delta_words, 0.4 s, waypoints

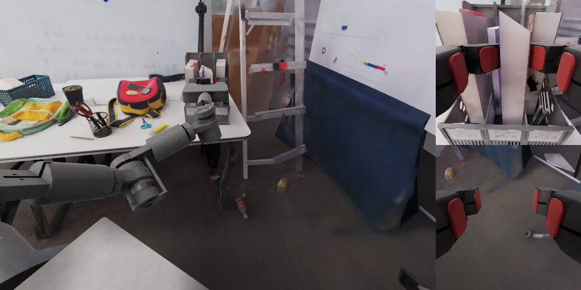R 680 755 283, 40 64 65, 85 0 -52, 106. L -53 332 1034, -2 10 99, 100 2 1, 8. Base. Head 31 35. Camera 543, 0 57 82, 100 0 0

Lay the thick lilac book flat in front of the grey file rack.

R away 1 tipaway 0 L up 6 away 2 close 8 B500500500 E500500
